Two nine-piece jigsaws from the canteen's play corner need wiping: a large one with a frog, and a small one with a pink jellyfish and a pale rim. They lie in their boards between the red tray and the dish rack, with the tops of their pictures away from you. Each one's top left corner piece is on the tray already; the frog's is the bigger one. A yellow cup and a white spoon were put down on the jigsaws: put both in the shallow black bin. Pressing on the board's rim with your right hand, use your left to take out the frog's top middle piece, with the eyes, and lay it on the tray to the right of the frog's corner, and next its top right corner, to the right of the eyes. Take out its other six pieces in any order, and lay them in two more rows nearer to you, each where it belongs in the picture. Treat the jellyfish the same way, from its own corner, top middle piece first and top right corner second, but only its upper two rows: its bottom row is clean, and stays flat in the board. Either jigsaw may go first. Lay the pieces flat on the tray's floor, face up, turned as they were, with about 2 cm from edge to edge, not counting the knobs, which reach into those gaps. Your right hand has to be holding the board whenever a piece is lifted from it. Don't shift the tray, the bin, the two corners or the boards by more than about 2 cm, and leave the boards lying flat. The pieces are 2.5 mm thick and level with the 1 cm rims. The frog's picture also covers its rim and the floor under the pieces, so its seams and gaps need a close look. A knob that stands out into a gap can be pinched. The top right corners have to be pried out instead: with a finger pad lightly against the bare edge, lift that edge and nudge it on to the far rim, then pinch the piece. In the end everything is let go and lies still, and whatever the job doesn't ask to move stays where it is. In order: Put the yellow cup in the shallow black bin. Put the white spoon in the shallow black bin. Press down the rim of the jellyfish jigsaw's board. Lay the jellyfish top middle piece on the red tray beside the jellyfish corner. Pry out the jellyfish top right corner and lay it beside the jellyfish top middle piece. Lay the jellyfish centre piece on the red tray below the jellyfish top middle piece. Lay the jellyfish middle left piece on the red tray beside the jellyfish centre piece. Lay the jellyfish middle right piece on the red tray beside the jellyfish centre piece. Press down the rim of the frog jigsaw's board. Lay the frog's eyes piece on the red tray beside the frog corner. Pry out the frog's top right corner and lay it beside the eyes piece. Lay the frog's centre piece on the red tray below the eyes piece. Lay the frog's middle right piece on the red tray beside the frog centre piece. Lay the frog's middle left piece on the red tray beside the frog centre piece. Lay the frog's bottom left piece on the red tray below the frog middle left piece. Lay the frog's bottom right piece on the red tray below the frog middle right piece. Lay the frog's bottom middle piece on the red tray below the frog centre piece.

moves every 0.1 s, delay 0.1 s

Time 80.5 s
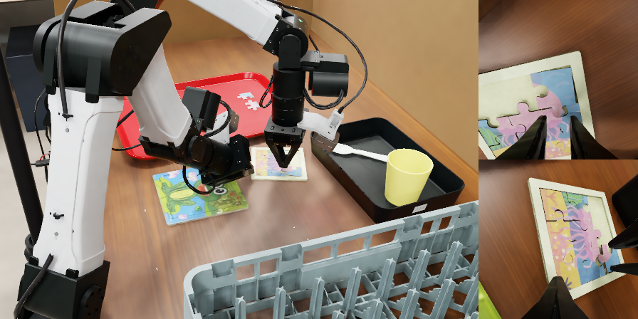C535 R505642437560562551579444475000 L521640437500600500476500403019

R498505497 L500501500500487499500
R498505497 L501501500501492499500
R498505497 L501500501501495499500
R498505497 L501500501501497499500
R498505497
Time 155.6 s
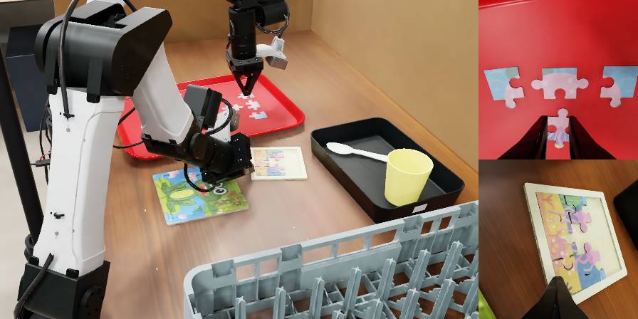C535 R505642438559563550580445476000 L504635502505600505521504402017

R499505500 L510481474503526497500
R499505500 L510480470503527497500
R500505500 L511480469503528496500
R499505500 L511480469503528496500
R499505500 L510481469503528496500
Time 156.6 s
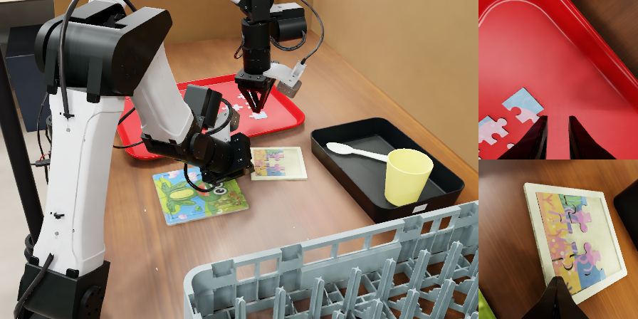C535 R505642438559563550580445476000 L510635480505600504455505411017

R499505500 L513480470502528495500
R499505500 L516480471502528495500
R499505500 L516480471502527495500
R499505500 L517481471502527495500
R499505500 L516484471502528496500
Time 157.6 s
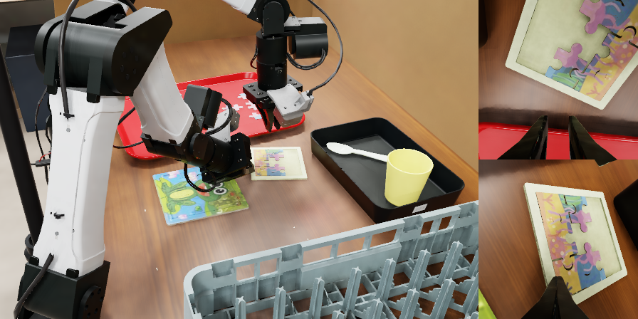C535 R505642438559563550580445476000 L517634457506600502408506461017

R499505500 L512503475501523498500
R499505500 L511502479501520497500
R499505500 L510497487500513497500
R499505500 L511496489500515496500
R499505500 L512495489500517496500
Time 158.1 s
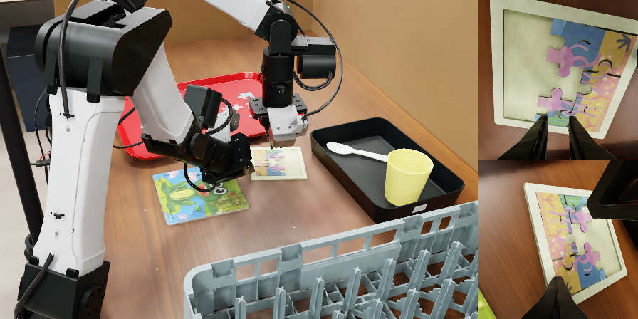C535 R505642438559563550580445476000 L517638450503600502401503484017

R499505500 L511495488500517496500
R499505500 L510497490500512497500
R499505500 L509498493500507498500
R499505500 L508499495500504498500
R499505500 L506499496500503498500
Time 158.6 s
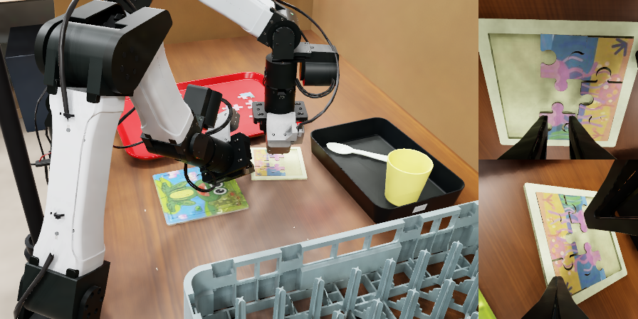C535 R505642438559563550580445476000 L518641448502600502400502497017

R499505500 L506498496
R500505500 L506496496
R499505500 L506495496
R499505500 L505495496
R499505500 L505495496
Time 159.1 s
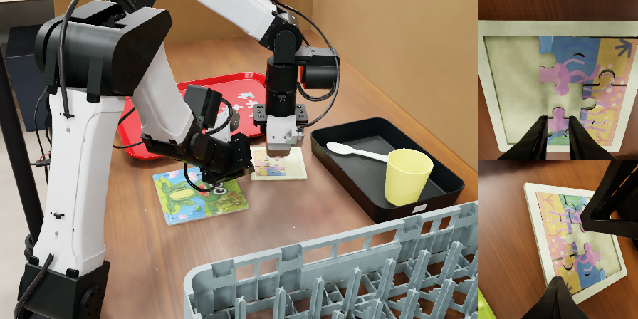C535 R505642438559563550580445476000 L518641448502600502400502498017

R499505500 L505495496
R499505500 L505495496
R499505500 L504495496
R500505500 L504495498
R500505500 L503495499
R499505500 L503495500
R499505500 L503495500
R499505500 L503495500
R499505500 L503495500
R499505500 L502496500
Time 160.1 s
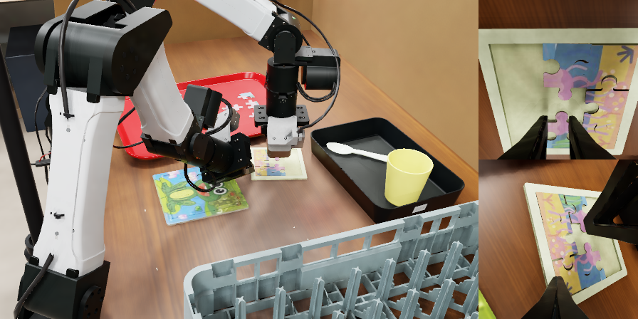C535 R505642438559563550580445476000 L519641447503600502400503499017

R499505500 L501497500
R499505500 L501497500
R499505500 L501497500
R499505500 L501497500
R499505500 L500497500
R499505500 L500498500
R499505500 L500498500
R499505500 L500498500
R499505500 L500498500
R500505500
R499505500
R499505500
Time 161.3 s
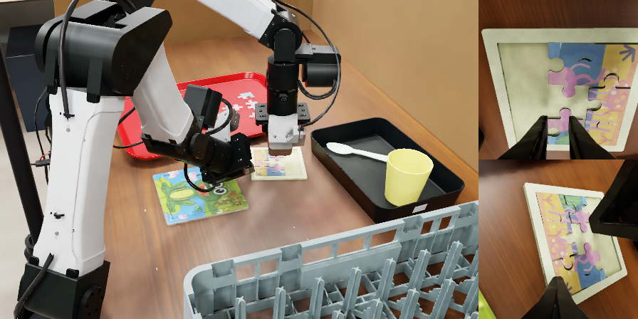C535 R505642438559563550580445476000 L519640447504600502400504499017

R499505500
R499505500 L498503500500500502500
R499505500 L497506500
R499505500 L497508500500500503500
R499505500 L496511500500500504500
R499505500 L495514500500500505500
R499505500 L494516500500500505500
R499505500 L494519500500500506500
R499505500 L493521500500500507500
R499505500 L493519500500500506500
R499505500 L495516500500500505500
R499505500 L495515500500500505500
R499505500 L494515500500500505500
R499505500 L495515500500500505500
R499505500 L495515500500500505500
R500505500 L495515500500500505500
R499505500 L495515500500500505500
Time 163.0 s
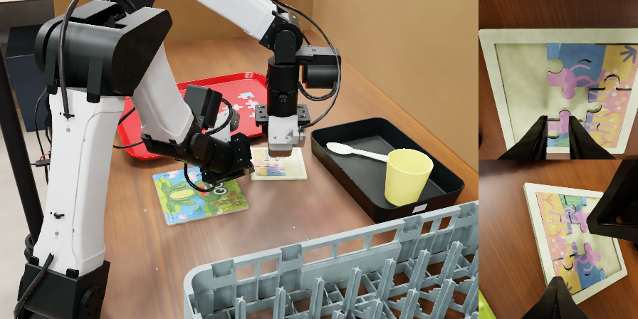C535 R505642438559563550580445476000 L519641447503600502400503499017

R499505500 L496514500500500504500
R499505500 L497509500
R499505500 L498503500
R500505500 L498503500
R499505500 L498503500
R499505500 L499502500
R499505500 L498502500
R499505500 L499502500
R499505500 L499502500
R499505500 L499502500
R499505500 L499502500
R499505500 L499502500
R499505500 L499502500
R499505500 L499502500
R500505500 L499502500
R499505500 L499502500
R499505500 L499502500500500501489
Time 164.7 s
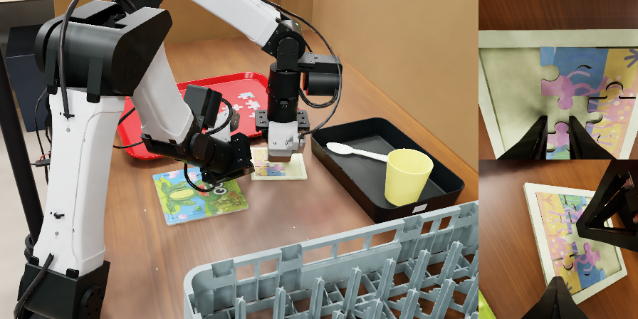C535 R505642438559563550580445476000 L518644447500600502400500499017

R500505500 L499502500500500501489
R499505500
R499505500
R499505500
R499505500
R499505500 L504489500500500496500
R499505500 L508476500500500492500
R499505500 L510467500499500490500
R499505500 L512457500499500487500
R499505500 L513452499499500486500
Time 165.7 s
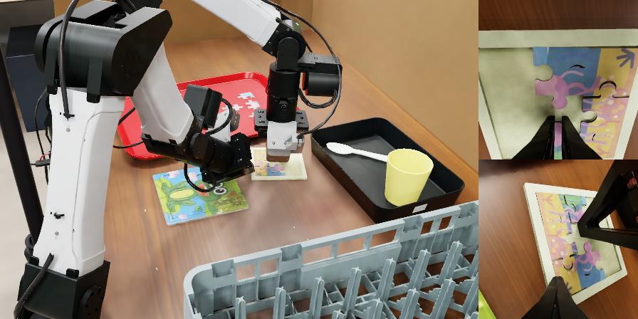C535 R505642438559563550580445476000 L518643447500600502400500499007

R499505500 L512452499499500486500
R499505500 L509462500499500489500
R499505500 L507471500500500491500
R499505500 L506475500500499492500
R499505500 L506475500500499492500
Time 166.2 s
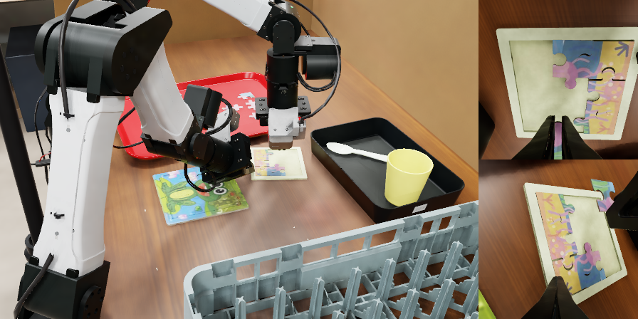C535 R505642438559563550580445476000 L520637447506600501400506500007

R499505500 L506475500500499492500
R499505500 L506475500500499492500
R499505500 L504478500500499494500
R499505500 L502486500500499496500
R499505500 L500496500
R499505500
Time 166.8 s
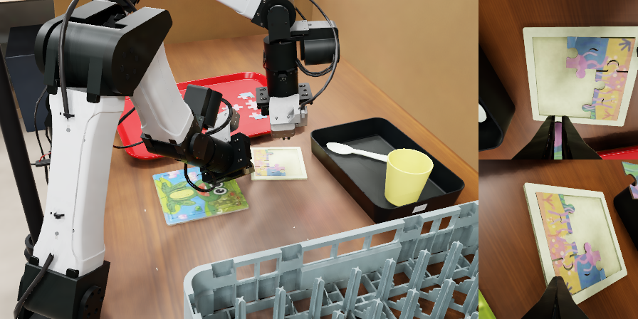C535 R505642438559563550580445476000 L522630447513599501401513499007

R499505500
R499505500
R499505500
R499505500 L495496512500497501500
R499505500 L490493525500494501500
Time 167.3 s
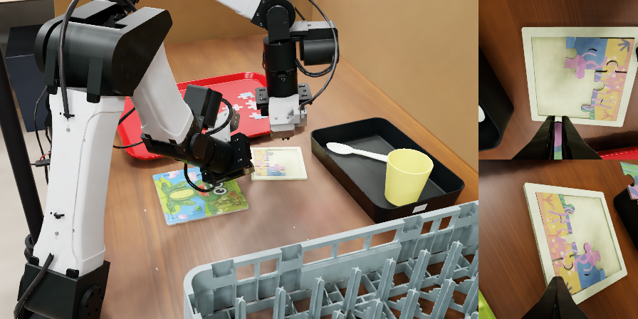C535 R505642438559563550580445476000 L521631447512599501401512499007

R499505500 L485491536501493501500
R499505500 L483491545501492500500
R499505500 L482494545501493501500
R499505500 L481497544501495502500
R499505500 L481499544501496502500
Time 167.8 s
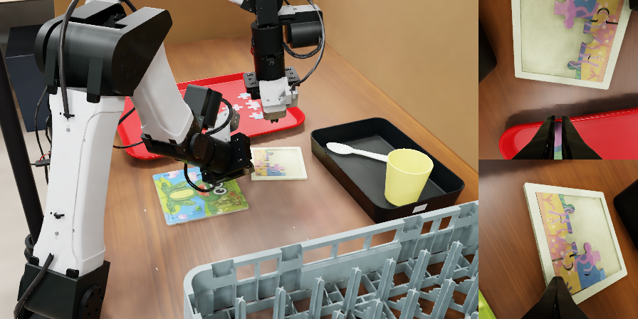C535 R505642438559563550580445476000 L516628460512599503402512488007

R499505500 L481500544501496502500
R499505500 L482500544501497501500
R499505500 L482500543501497501500
R499505500 L482500543501497501500
R499505500 L483500543501497501500
